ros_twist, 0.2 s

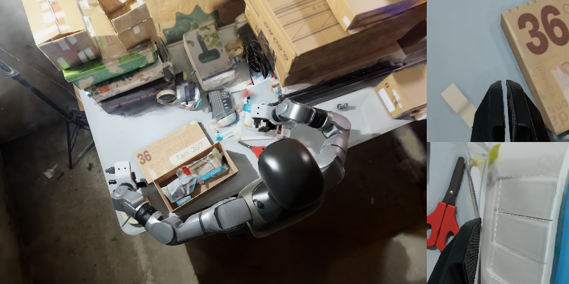R 252 -106 81, 19 34 -92, 86 -51 -1, 46. L 270 392 54, 58 -16 -80, -26 -96 0, 2. Camera 4 187 1072, 25 -10 -96, -39 -92 0

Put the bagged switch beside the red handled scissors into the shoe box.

right_twist: {linear: {x: -0.002, y: 0.046, z: 0.021}, angular: {x: 0.16, y: 0.18, z: 0.18}}
right_gripper: {position: 0.001}
left_twist: {linear: {x: 0.000, y: 0.000, z: 0.000}, angular: {x: 0.00, y: 0.00, z: 0.00}}
left_gripper: {position: 0.002}
